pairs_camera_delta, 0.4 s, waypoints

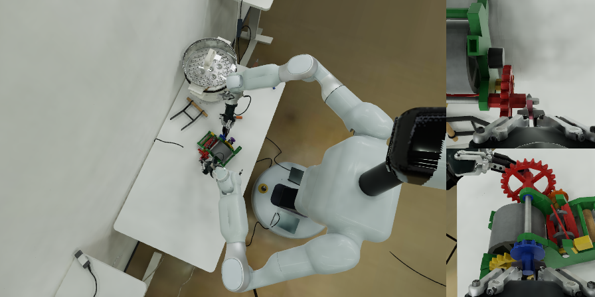R 10 -70 1300, -18 90 40, -61 -43 67, 16. L -116 59 1243, -49 -28 83, -68 71 -16, 7. Camera 1336, 0 -23 -97

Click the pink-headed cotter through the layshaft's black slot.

R: position x=+2 y=+1 z=+0 rotation rx=-0.2 ry=+0.1 rz=-0.3 grip=-16 | L: position x=+0 y=+2 z=+8 rotation rx=-0.3 ry=+0.3 rz=+0.0 grip=-7
